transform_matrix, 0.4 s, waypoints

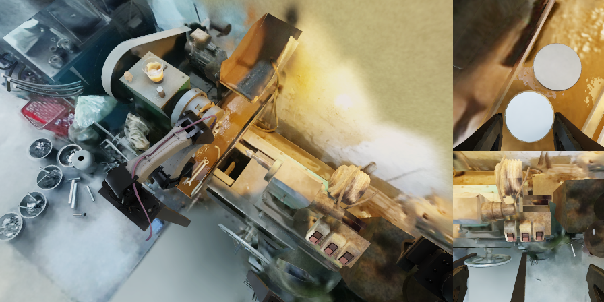R 276 -357 312, 47 0 -88, -1 -100 0, 90. L 225 329 -247, 50 28 -82, 50 -87 0, 37. Camera 72 -23 819, 28 21 -94, 60 -80 0
right matrix: 0.884 -0.009 0.467 0.276 -0.008 -1.000 -0.005 -0.357 0.467 0.001 -0.884 0.312; gripper: 0.090
left matrix: 0.711 0.496 0.498 0.225 0.409 -0.868 0.281 0.329 0.572 0.004 -0.820 -0.247; gripper: 0.037

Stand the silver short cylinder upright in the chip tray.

left matrix: 0.796 0.484 0.362 0.192 0.388 -0.869 0.308 0.337 0.464 -0.105 -0.880 -0.103
